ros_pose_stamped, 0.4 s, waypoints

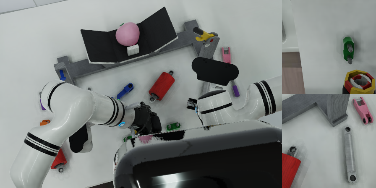R 281 -166 43, 34 -19 -92, -48 -88 0, 31. L 255 -20 83, 0 -51 -86, 100 -2 1, 42. Camera 16 71 922, 36 -9 -93, -24 -97 0
right_pose: {position: {x: 0.2815, y: -0.1661, z: 0.0425}, orientation: {x: 0.951, y: -0.241, z: 0.189, w: 0.050}}
right_gripper: {position: 0.0311}
left_pose: {position: {x: 0.2553, y: -0.0204, z: 0.0827}, orientation: {x: 0.690, y: 0.674, z: -0.185, w: 0.189}}
left_gripper: {position: 0.0424}

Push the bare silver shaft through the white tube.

right_gripper: {position: 0.0297}
left_pose: {position: {x: 0.2535, y: -0.0222, z: 0.0828}, orientation: {x: 0.663, y: 0.701, z: -0.199, w: 0.172}}
left_gripper: {position: 0.0000}
